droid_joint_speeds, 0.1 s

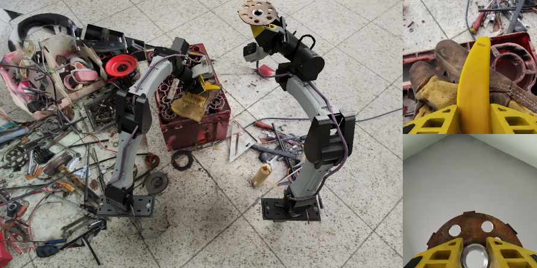R joints 11 103 88 85 -53 -115, 361 -106 436, 6 83 56, -100 7 0, 20. L joints -21 137 131 -64 37 55, 464 29 46, 5 -66 -75, -99 -12 4, 26. Camera -186 16 836, 48 1 -88, 2 -100 0

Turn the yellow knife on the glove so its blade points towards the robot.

[0.01, -0.04, -0.07, 0.00, -0.06, 0.03, 1.00, 0.00, 0.00, 0.01, -0.01, -0.01, 0.00, 1.00]
